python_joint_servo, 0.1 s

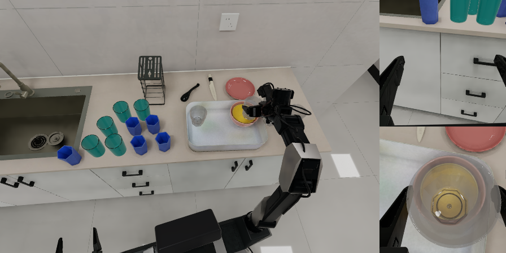R joints -18 101 -88 25 14 -11, 429 -441 178, 80 0 -59, -1 -100 -1, 85. L joints 0 0 0 -1 1 0, 126 341 86, 100 1 -2, 1 -100 1, 106. Camera -3 -3 869, 49 -16 -85, -28 -96 2
right.servo_j([-0.319, 1.757, -1.531, 0.436, 0.238, -0.190])
right.gripper.move(0.085)
left.servo_j([0.005, -0.001, -0.001, -0.016, 0.026, 0.000])
left.gripper.move(0.106)

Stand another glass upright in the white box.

right.servo_j([-0.248, 1.798, -1.602, 0.459, 0.247, -0.206])
right.gripper.move(0.044)
